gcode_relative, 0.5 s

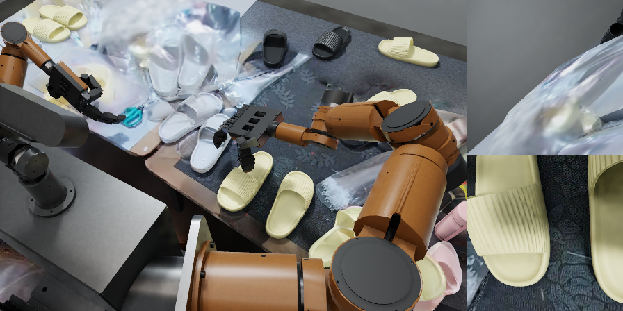R 416 -93 107, -19 -22 -96, -71 -64 29, 124, tips -95 -55 163, -160 -187 139, -136 -209 135, -37 -90 43, -19 -109 35. L 436 505 121, 94 0 -35, 0 -100 1, 151, tips -94 46 167, -183 208 115, -159 231 111, -37 91 42, -19 109 34. Camera -188 -390 1039, 52 28 -81, 48 -88 0

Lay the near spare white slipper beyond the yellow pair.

T1 G91 G1 X16.9 Y36.0 Z15.7 A2.3 B1.1 C-13.5 S123.5
